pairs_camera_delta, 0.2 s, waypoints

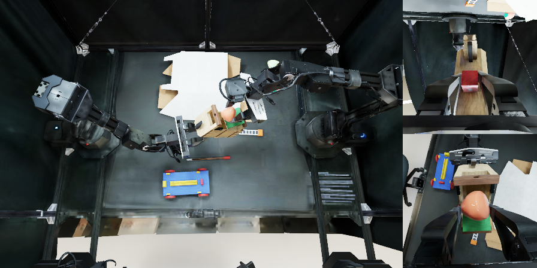R 92 -64 783, -58 41 71, -24 -91 33, 44. L 21 -6 899, 97 -18 13, -21 -93 30, 22. Camera 1022, 0 -30 -95

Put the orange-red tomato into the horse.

R: position x=-11 y=+3 z=+11 rotation rx=+0.1 ry=-0.5 rz=+0.5 grip=-21 | L: position x=+0 y=+0 z=+0 rotation rx=-0.1 ry=+0.0 rz=+0.0 grip=-22
